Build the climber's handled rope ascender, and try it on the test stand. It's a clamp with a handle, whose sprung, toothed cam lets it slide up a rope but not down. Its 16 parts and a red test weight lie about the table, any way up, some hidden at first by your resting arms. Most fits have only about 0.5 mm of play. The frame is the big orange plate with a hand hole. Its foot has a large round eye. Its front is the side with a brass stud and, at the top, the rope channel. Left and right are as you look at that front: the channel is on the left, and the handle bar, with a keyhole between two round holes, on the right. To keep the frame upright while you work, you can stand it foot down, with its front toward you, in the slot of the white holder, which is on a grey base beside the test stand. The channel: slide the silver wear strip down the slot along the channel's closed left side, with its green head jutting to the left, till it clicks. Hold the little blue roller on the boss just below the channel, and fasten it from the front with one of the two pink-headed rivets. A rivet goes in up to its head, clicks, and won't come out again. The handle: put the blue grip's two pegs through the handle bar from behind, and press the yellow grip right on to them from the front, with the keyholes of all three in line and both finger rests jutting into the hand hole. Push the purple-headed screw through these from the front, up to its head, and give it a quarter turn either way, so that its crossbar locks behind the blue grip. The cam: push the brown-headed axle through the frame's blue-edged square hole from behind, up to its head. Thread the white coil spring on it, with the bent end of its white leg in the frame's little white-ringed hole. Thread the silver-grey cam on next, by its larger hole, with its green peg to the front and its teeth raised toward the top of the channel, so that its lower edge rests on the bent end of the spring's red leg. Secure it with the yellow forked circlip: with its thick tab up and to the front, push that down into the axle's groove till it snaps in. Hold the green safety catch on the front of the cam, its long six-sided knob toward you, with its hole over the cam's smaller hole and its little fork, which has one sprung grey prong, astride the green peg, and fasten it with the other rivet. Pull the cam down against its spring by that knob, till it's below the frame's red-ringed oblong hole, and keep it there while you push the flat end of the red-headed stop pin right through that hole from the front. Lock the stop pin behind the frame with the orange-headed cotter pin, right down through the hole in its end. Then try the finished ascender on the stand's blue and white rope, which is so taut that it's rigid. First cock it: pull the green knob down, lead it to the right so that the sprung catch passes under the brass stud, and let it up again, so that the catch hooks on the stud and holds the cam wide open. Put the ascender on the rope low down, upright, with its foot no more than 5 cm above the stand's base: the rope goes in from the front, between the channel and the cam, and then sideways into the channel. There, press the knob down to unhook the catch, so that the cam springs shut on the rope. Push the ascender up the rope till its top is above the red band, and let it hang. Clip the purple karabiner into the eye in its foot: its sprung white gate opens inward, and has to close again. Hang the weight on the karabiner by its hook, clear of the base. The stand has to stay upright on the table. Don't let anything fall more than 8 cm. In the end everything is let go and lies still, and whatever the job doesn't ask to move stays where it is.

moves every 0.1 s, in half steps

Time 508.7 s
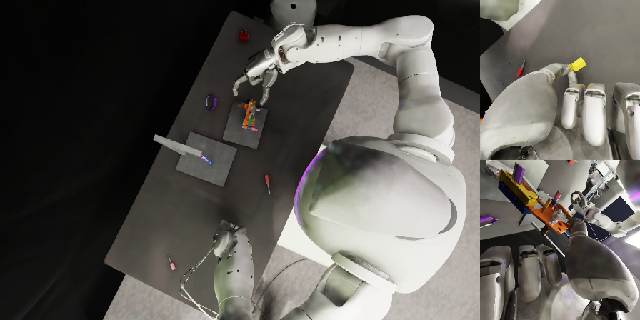C584 R512727335475564428591490460083e624680357 L503759217557581489418558503001e505641167

L534486567508472471500e487514521
L537482573508472469500e487514521
L538476578510474467500e489516521
L538472580511474465500e489516519
L537466584511474463500e489518519
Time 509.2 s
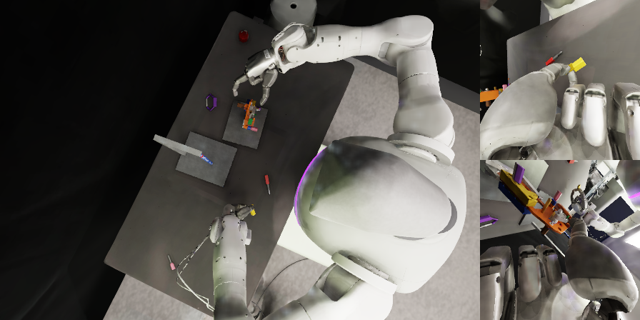C584 R512727335475564428591490460083e624680357 L513753238580559515442581490001e502645172

L537462584513476465500e491518519
L535456583515476466500e491516519
L531452585515478464500e491518519
L529448585515480464500e492520517
L526444580515480464500e494518515
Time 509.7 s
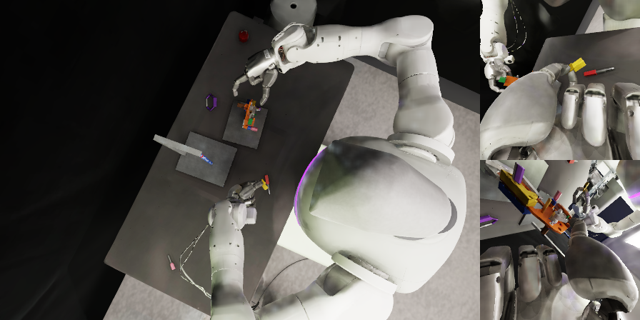C584 R512727335475564428591490460083e624680357 L521740261588525539475597493001e499650177

L520442575515480464500e494516515
L517440571515482466500e494516515
L511438568514484468500e496516514
L508440564514484468500e496516512
L505442557514484470500e496516512
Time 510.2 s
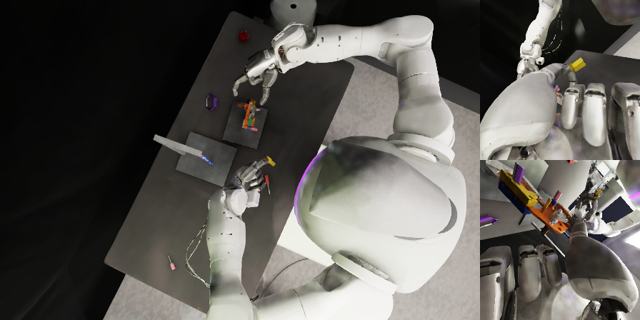C584 R512727335475564428591490460083e624680357 L524724279583491555507600506001e498654181

L501444551514486472500e497514510
L498446546514488474500e497514510
L495450540513490476500e499512508
L494456533511490479500e499510508
L494464527508492483500e499508506
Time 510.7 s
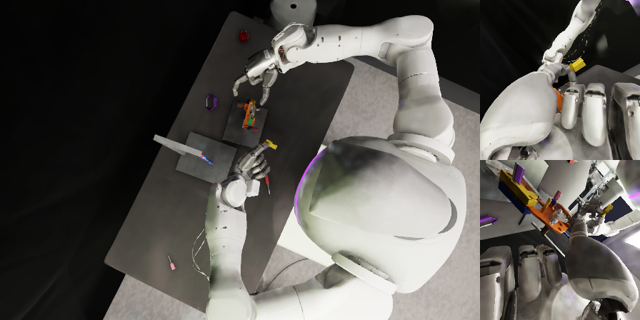C584 R512727335475564428591490460083e624680357 L523711290571466561529594519001e497658183

L493468521508494485500e499508506
L496474516506494487500e499506504
L496482512503496492500e500504502
L497492508503498496500e500504502
Le500502502
